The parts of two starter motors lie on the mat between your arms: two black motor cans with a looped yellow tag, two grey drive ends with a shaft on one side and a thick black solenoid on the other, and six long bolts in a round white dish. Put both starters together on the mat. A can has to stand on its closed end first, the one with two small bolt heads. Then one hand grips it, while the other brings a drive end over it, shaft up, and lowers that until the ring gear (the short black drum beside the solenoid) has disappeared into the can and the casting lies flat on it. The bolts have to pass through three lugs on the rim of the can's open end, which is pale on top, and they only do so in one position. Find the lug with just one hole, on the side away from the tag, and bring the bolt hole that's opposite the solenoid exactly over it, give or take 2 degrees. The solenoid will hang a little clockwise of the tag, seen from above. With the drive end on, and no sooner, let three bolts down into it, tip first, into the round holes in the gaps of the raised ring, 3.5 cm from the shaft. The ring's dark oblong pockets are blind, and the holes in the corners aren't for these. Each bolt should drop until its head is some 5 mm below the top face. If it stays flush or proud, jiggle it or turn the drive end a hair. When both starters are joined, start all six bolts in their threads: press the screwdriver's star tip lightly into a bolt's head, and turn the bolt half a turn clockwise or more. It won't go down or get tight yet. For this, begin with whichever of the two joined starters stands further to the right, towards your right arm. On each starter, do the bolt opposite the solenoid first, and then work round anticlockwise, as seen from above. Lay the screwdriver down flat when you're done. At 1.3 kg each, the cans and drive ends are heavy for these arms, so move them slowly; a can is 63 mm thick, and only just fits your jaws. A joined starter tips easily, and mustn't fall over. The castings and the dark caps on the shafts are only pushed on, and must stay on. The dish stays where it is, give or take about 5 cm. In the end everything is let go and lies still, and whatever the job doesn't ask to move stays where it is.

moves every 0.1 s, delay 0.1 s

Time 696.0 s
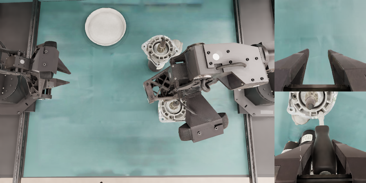C579 R523628273499600503402500478022 L450662293553585502502502400024

R498503500500511499490
R498502499
R499502499
R499502499
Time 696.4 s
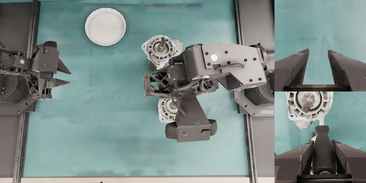C579 R523628273500600503400500493022 L450662293553585502502502400024

R498503499
R498502500
hold
R499502500
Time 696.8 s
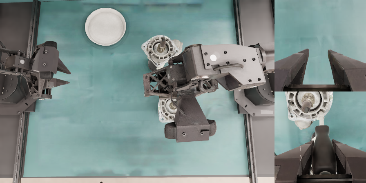C579 R522628273501600503400501494022 L450662293553585502502502400024

R499502500
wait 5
R500502501500524499490
R499503501500548499490
R499503500500561499490
R500503501500564499490
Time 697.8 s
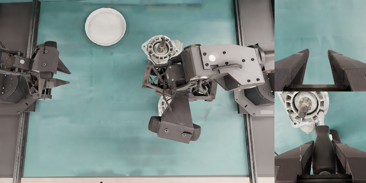C579 R521628273502600503405501532022 L450662293553585502502502400024

R500503501500564500490
R500503501500564500490
R500503501500564500490
R500503502500564499490
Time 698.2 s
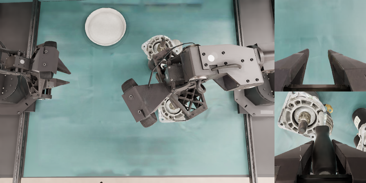C579 R520628275503600501460500592022 L450662293553585502502502400024

R500503503500564499490
R500503503500564499490
R500503503501564499490
R500503503501564499490
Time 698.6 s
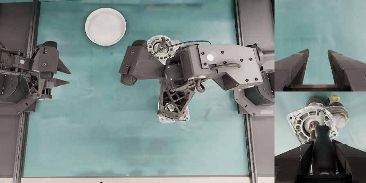C579 R520628278503600498541500591022 L450662293553585502502502400024

R500503504501565500490
R500503505501565500490
R500503504501565499490
R501502505501565499490
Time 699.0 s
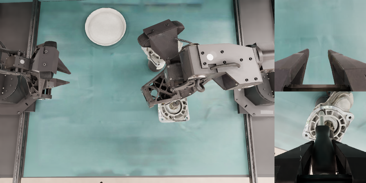C579 R522628279500600497595500530022 L450662293553585502502502400024

R501502505501565499490
R501502505501564499490
R501502505501564499490
R502502505501565499490
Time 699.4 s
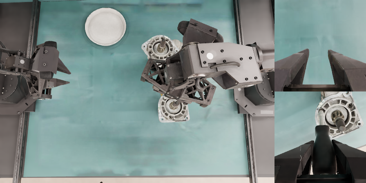C579 R524628278498600497586500449022 L450662293553585502502502400024

R505496505501541501490
R507489505501517503490
R510483505500503505490
R511476505500501507490
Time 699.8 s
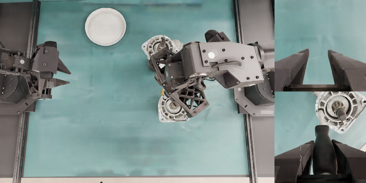C579 R525628277497600498555500417022 L450662293553585502502502400024

R509472505500481506490
R506472504500461504490
R503470505500446503490
R501471507500441503490
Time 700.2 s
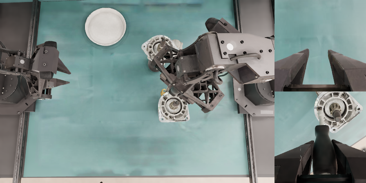C579 R527621278494600496578502438022 L450662293553585502502502400024

R498481512501441502490
R496488517502442503490
R494494521503443503490
R493496523503443504490
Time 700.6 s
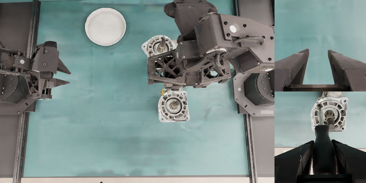C579 R524616282498600492599503510022 L450662293553585502502502400024

R492497524503443504490
R492497525503443504490
R492496524503443504490
R492495524502443504490
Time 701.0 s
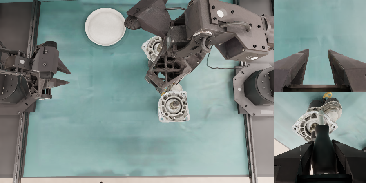C579 R519617288501600494565504576022 L450662293553585502502502400024

R492495523502443504490
R492495524502443503490
R493495525502443503490
R493495524502443504490
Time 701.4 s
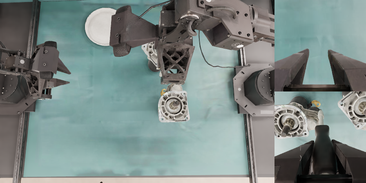C579 R515618293504600496496504600022 L450662293553585502502502400024

R493496524502443504490
R494496524503443504490
R493496524502443503490
R493495523502443503490
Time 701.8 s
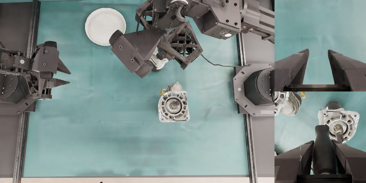C579 R513619298504600500428503570022 L450662293553585502502502400024

R493494523502443502490
R494494522502442502490
R495494521501443502490
R495494521500444502490
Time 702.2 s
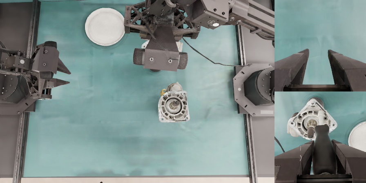C579 R512619304503600502400503501022 L450662293553585502502502400024

R497498518501452503490
R500501516501460504490
R503504509501477505490
R507503505502490505490
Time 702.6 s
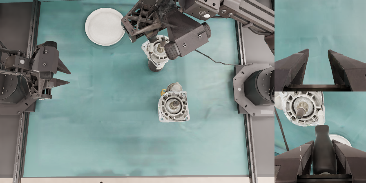C579 R512622309500600502416502446022 L450662293553585502502502400024

R508496502502497505490
R507491502501499504490
R506489501501499503490
R506489501
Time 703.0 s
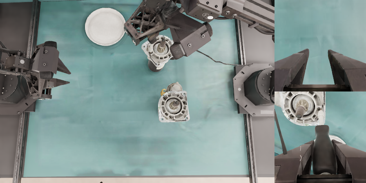C579 R513625310498600503419500442022 L450662293553585502502502400024

R506488501501499503490
R506488501501500503490
R504490502
R502496502
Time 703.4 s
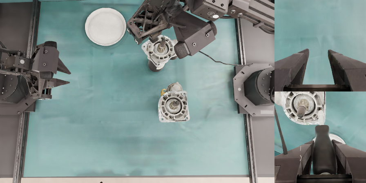C579 R514623310496600503419499442022 L450662293553585502502502400024

hold
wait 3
R499504502
R497509503499501499490
R497512503499501498490
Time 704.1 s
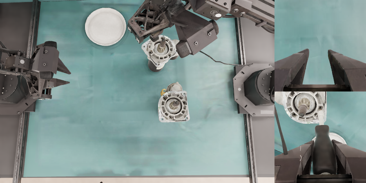C579 R514622310496600504419498442022 L450662293553585502502502400024

R497515502
R497513500
R497510500
R498507499
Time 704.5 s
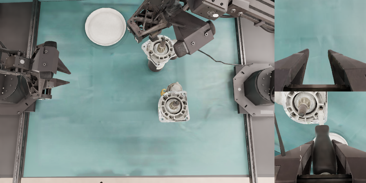C579 R514625311496600504418499442022 L450662293553585502502502400024

R498506499
R498506499
R498506499
R497508499
R497508499500500498490
R497508500
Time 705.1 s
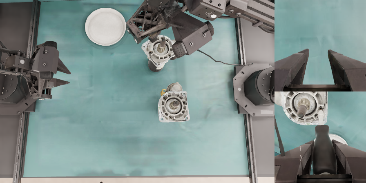C579 R513626311497600503418499442022 L450662293553585502502502400024

R498508500500500497490
R499505500499514498490
R499504500499529498490
R499502500500537499490
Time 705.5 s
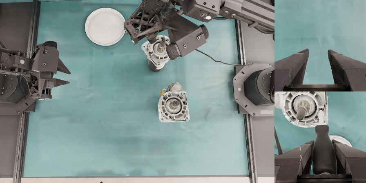C579 R513628311499600503413500452022 L450662293553585502502502400024

R499502500500539499490
R500502500500539499490
R500502500500539499490
R500503499500539500490
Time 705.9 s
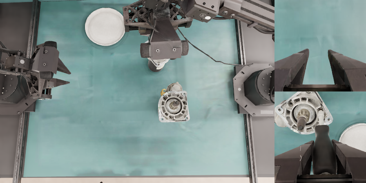C579 R511628311501600503400501499022 L450662293553585502502502400024

R500503499500540499490
R500503499500525499490
R500502500500510499490
hold
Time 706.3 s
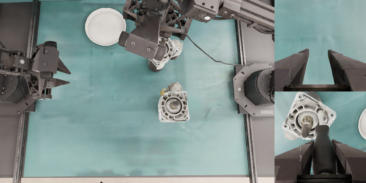C579 R510628312502600502408501538022 L450662293553585502502502400024

R499502499
R499502499
R499502499
hold
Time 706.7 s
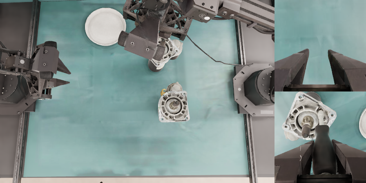C579 R510629312502600502408501539022 L450662293553585502502502400024

hold
R500502500500523500490
R500502500500547500490
R501502499500560500490
R501502499500562500490
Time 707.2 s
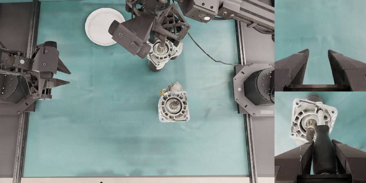C579 R510629312503600501429501571022 L450662293553585502502502400024

R501502499500562499490
R500502499500562499490
R500502500500562499490
R499502500500562500490
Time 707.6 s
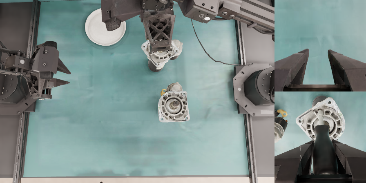C579 R509629315503600499503501600022 L450662293553585502502502400024

R499502500501562500490
R498502501501562500490
R499502502500563500490
R499502502500563500490
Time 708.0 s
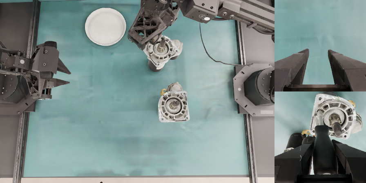C579 R511629316502600497575500567022 L450662293553585502502502400024

R499502503501563500490
R499502503501563499490
R500502504501563499490
R500502504501563499490
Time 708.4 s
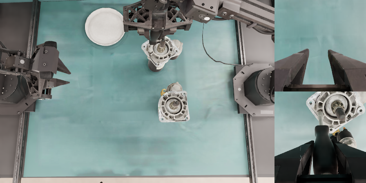C579 R513629316500600497600500491022 L450662293553585502502502400024

R500502504501563499490
R501502504501563499490
R501502504501563499490
R502502505501564499490
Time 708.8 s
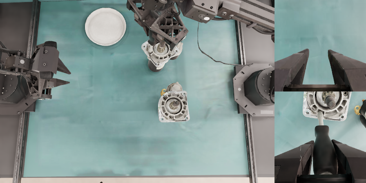C579 R514629314498600498562500421022 L450662293553585502502502400024

R504495503501540501490
R506488503501516503490
R508482502501503504490
R510476502502501506490
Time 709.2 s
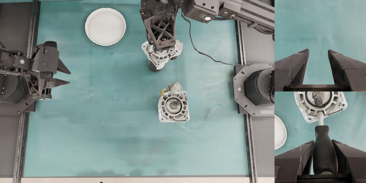C579 R515628313497600500522500402022 L450662293553585502502502400024

R506476499502484504490
R500479496502467502490
R500481496503450501490
R501485496503441501490
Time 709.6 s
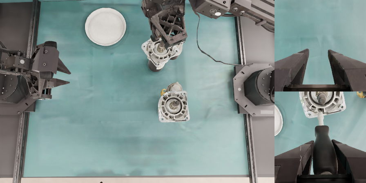C579 R516623314495600500546502411022 L450662293553585502502502400024

R503487495504436502490
R504490494504435502490
R506491491504434502490
R509492489504434501490
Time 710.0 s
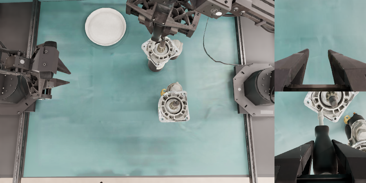C579 R515621315496600498596503472022 L450662293553585502502502400024

R513491488504434502490
R515491489504434502490
R518490491504434503490
R520491493504435503490
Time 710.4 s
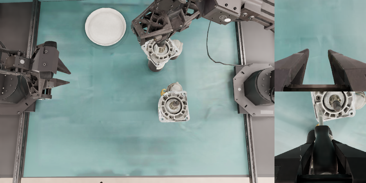C579 R516621311498600498584502554022 L450662293553585502502502400024

R520491496504436503490
R520492498504436502490
R519492500504437502490
R518493503504438502490
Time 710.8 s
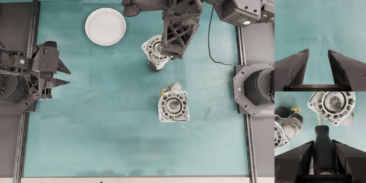C579 R520620309499600500517500599022 L450662293553585502502502400024

R515494506504438502490
R514494509504439502490
R511494509504439502490
R508495509504439502490
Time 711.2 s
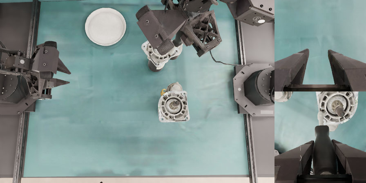C579 R525620308499600502440498580022 L450662293553585502502502400024

R504498506504438501490
R502500504504438500490
R500502502503438500490
R500502501503437500490
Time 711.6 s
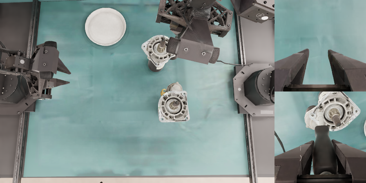C579 R528621308497600504401496512022 L450662293553585502502502400024

R499503501503437500490
R499505500503436499490
R499503500502460499490
R500502501501484499490
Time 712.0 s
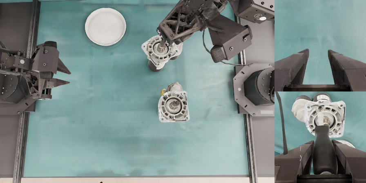C579 R530622308495600504421498439022 L450662293553585502502502400024

R500502501500497499490
hold
hold
hold
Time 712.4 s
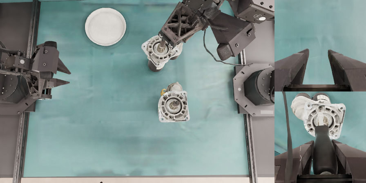C579 R530622308495600504426498433022 L450662293553585502502502400024

hold
hold
hold
R500504499
R499509499
